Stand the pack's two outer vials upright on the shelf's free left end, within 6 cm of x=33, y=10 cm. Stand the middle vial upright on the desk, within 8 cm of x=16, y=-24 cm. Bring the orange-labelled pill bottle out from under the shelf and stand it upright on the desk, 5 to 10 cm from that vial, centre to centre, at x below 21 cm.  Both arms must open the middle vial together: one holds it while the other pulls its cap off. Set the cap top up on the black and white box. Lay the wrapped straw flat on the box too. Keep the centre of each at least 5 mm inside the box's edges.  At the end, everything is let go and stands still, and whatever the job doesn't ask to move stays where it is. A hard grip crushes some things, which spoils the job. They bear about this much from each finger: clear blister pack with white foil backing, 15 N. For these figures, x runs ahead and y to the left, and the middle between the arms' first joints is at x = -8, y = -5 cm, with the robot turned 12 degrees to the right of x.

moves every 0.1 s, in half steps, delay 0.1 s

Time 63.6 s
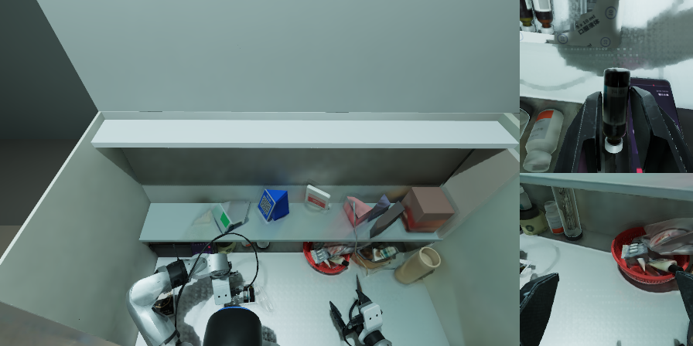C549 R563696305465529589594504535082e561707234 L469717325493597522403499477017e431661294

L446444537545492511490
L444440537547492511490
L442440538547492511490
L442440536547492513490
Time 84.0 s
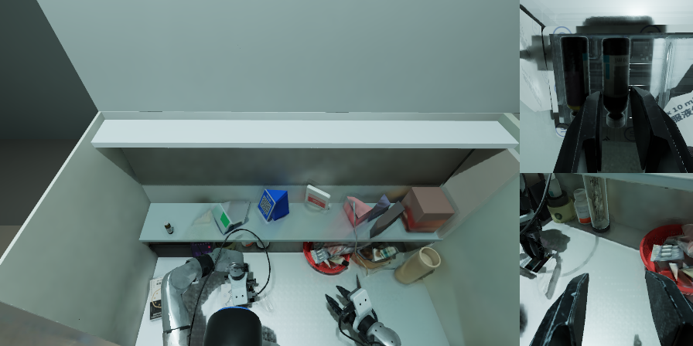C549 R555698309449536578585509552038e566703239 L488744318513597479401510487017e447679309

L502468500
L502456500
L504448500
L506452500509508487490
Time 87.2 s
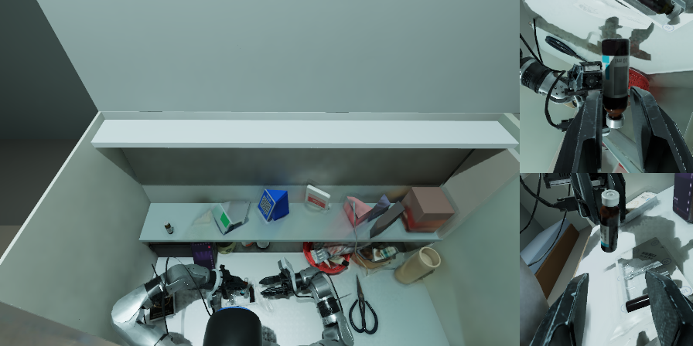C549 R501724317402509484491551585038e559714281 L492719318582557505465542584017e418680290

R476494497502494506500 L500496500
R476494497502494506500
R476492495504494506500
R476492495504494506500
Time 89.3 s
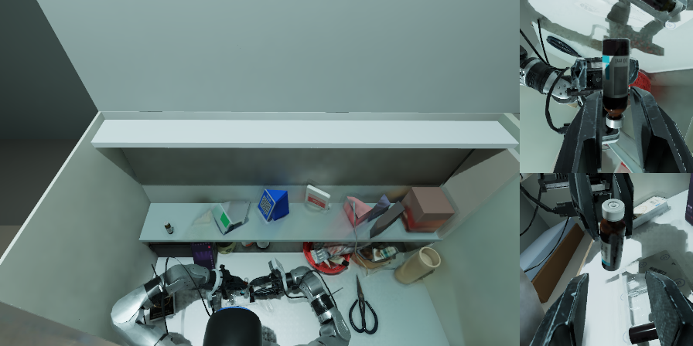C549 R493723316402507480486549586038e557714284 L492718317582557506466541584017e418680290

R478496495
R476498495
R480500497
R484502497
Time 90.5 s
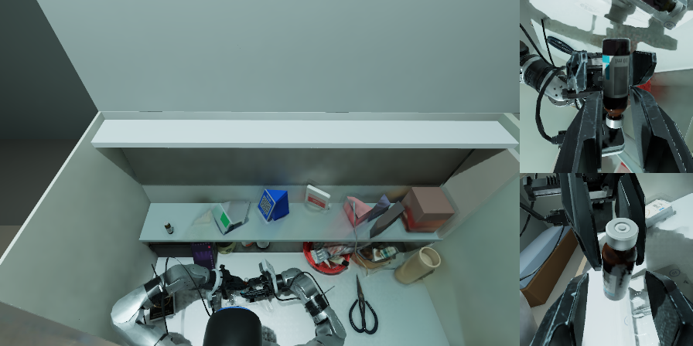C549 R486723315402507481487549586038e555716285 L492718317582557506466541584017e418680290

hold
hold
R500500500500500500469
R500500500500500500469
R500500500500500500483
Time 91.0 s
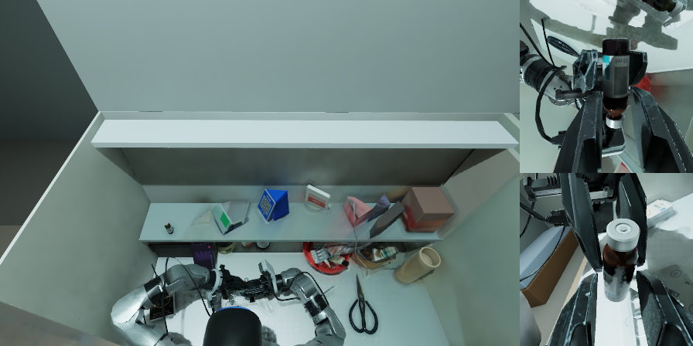C549 R485722315402507481486549586017e555716285 L492718317582557506466541584017e418680290

R500500500500500500491
R500500500500500500491
R500500500500500500491
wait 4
L502500500500500500514
L502500500500500500511
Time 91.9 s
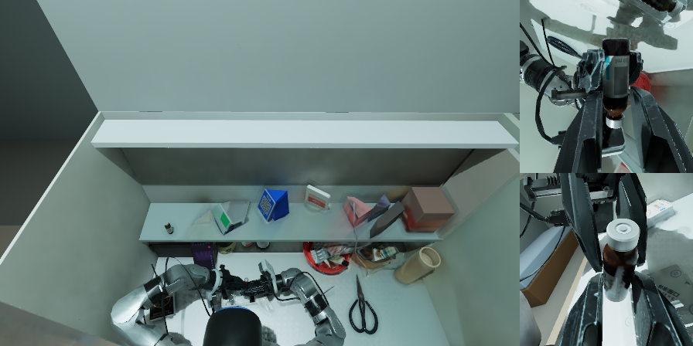C549 R485723315402507481486549586017e555716285 L492718317582557506466541584020e418680290

L500500502502500500507
hold
hold
hold
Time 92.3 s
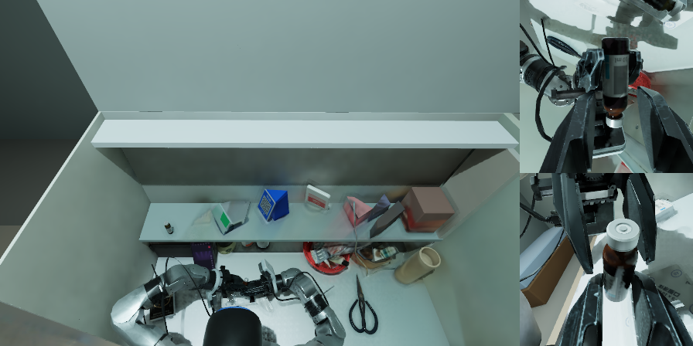C549 R485723315402507481486549586017e555716285 L492718318582557506466541585027e418680289

L492494498
L482488497
R502504502514502493490 L470478496505504510500
R506506504523502489490 L464474496507508518500
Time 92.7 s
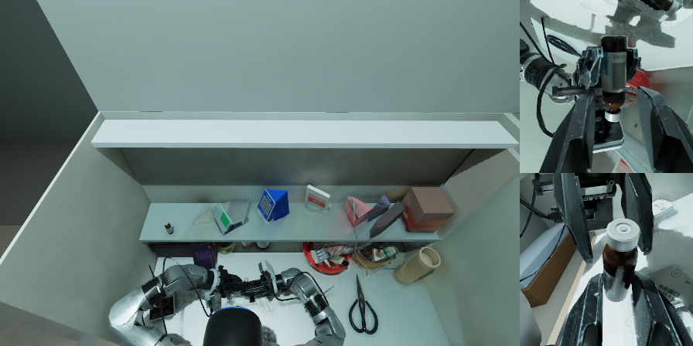C549 R485723315402508481487548587017e555716285 L489717317581558506465540585027e417679288

R506504504521502489490 L472482496505506516500
R506506506521502487490 L484492497505504520500
R506508508527502484490 L496490498509506523500
R509508509533502482490 L502488500512508527500
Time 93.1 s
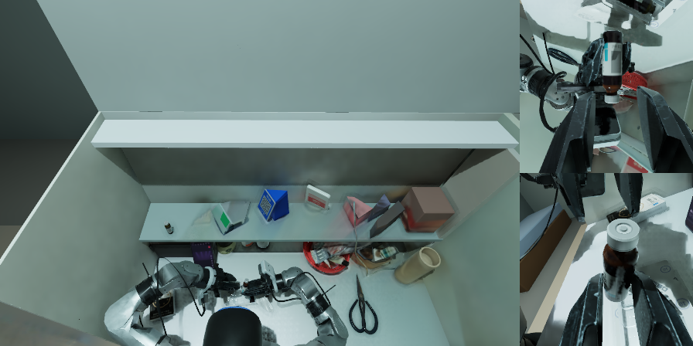C549 R487724316403519484491536593017e557714284 L486714317574567507465529589027e418675288

R508508507535502482490 L502490498510508527500
R508510507535502480490 L504492498510506527500
R508510507535502480490 L504492498510506527500
R508510507533502482490 L508494498508506526500
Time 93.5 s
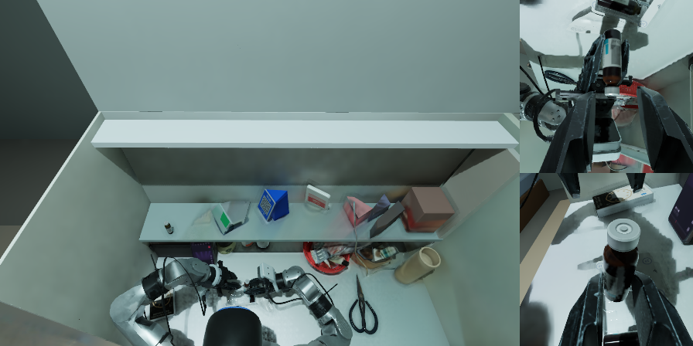C549 R488725317406532490495517598017e559712284 L487711317562578509467516593027e423670291

R508508506531500482490 L508498500507504524500
R506506506523500487490 L504500500505502518500
R504506504512500493490 L504500500505502518500
R502502504 L508500502505504520500
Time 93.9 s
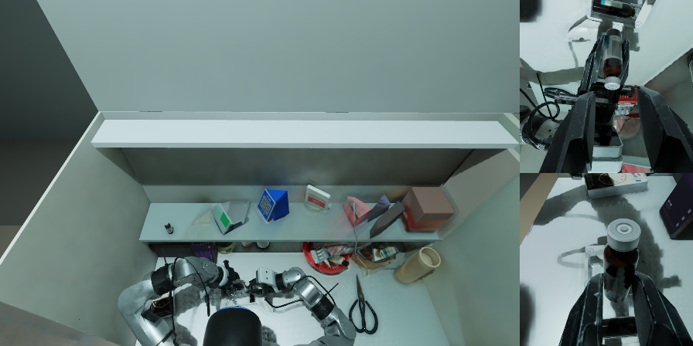C549 R489726318409541494495503600017e560710284 L488711317553584511469507595027e428666295

L508500502505504520500
R502504502 L502502502503500512500
R502504502 L496502502
L496502502
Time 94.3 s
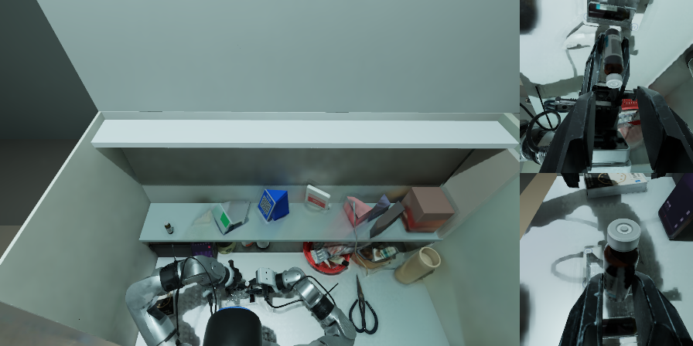C549 R489726318409541495495502600017e560710284 L490711317546588512472501596027e432664296

hold
hold
hold
hold
hold
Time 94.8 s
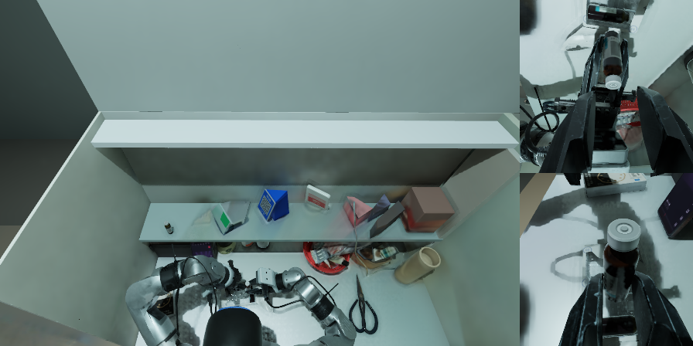C549 R489726318409541495495502600017e560710284 L489711317546588512471501596027e432664296

hold
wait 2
L508506502
L516512501
L518514503
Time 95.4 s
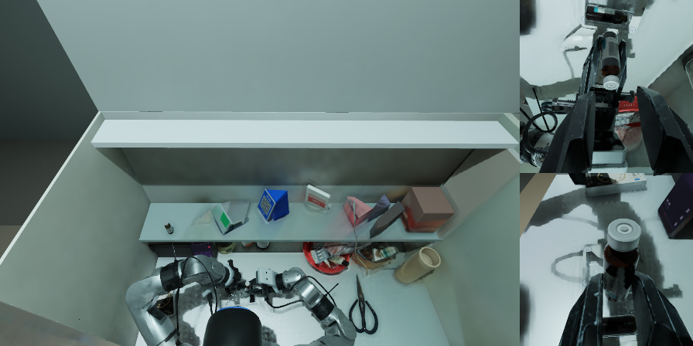C549 R490726318409541495496502600017e560710283 L490712317545588513471501596027e432664297

L512510501
L508510502
L508514502
L508516502
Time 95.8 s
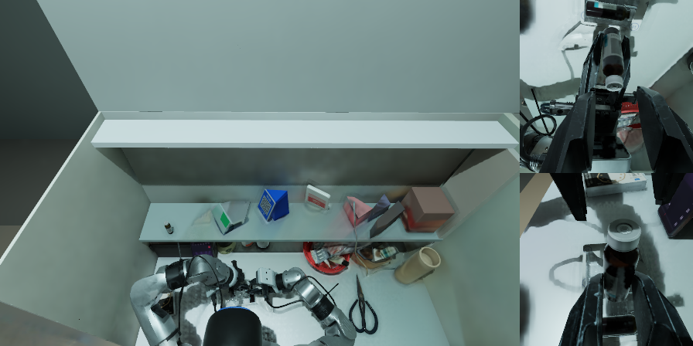C549 R490726318409541495496502600017e560710283 L492713317545588513471501596027e434664298

L506514502
L506514502
L504510502
L502506500
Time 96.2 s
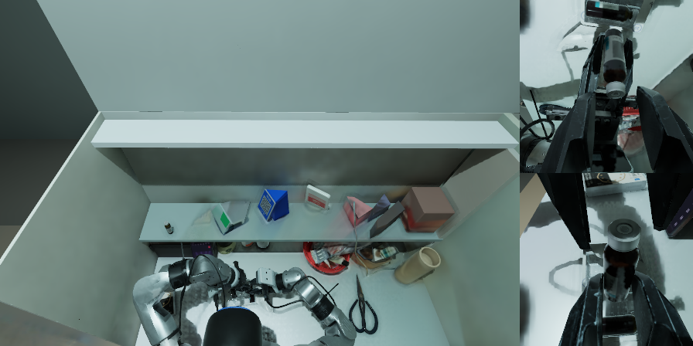C549 R490726318409541495496502600017e560710283 L493715317546588512471502596027e434665299

hold
hold
L500502500500498500473
L500502500500498500473
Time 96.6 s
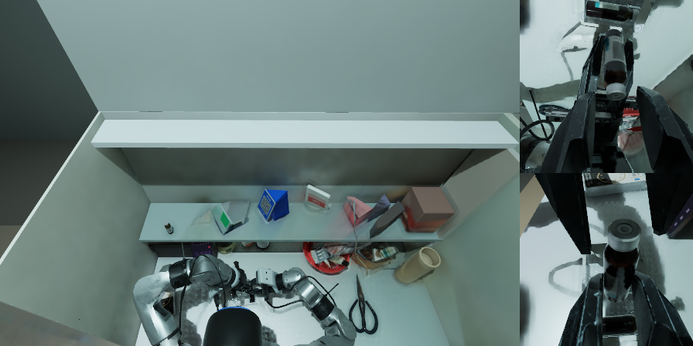C549 R490726318409541495496502600017e560710283 L493716318545588513471501596014e435665299

L502502498498500500487
L500502498498500500488
L500500498498500500488
L500500500500500500488
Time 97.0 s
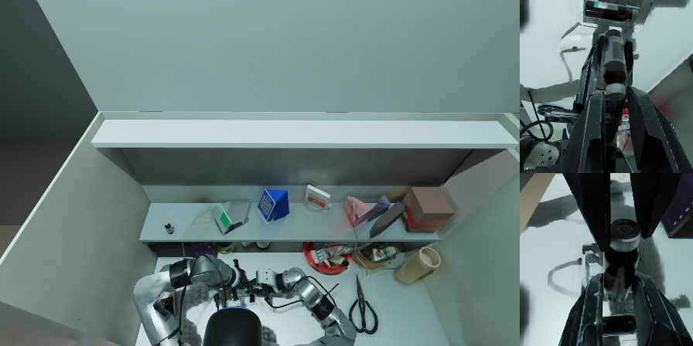C549 R490726318409541495496502600017e560710283 L493716318545588513470502595013e435665299

L500498500
L500494500
L500488500
L500484500
L500476500
L502470502
R504504502 L502462504
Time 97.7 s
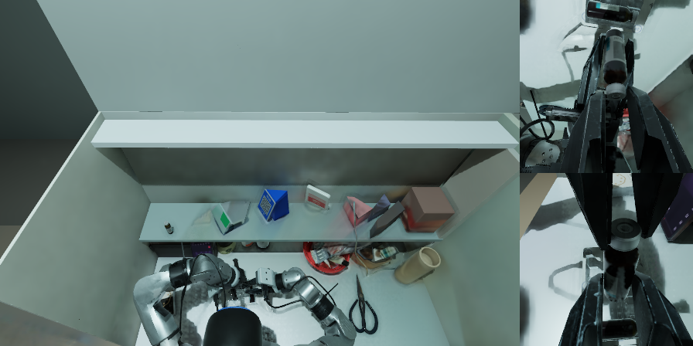C549 R489725318408539495494500600017e560710283 L493714317544589511470502596013e435664299

R506508502498504496490 L504456504
R506514502496504494490 L504464506
R502506500 L502482502
L500494500
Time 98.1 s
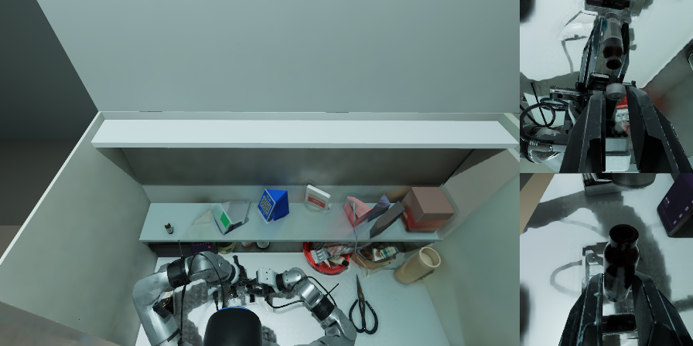C549 R490727318409542496496503600017e561710283 L493709318545589512470502596013e436662298

R498496500 L500494502
R498496500 L500494502
L500494502
L500496502
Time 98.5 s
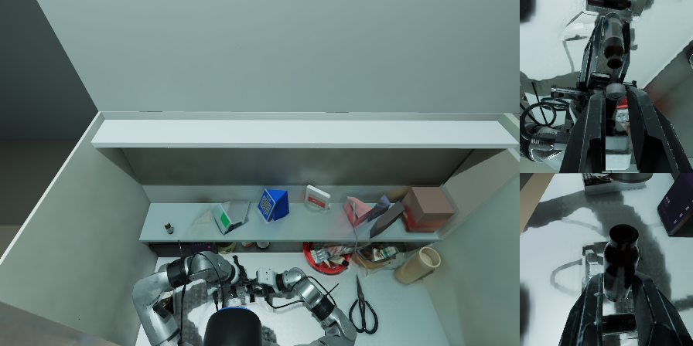C549 R490726318409541496496503600017e561710283 L493709318545589512470502596013e436662298

L500496502
hold
hold
hold
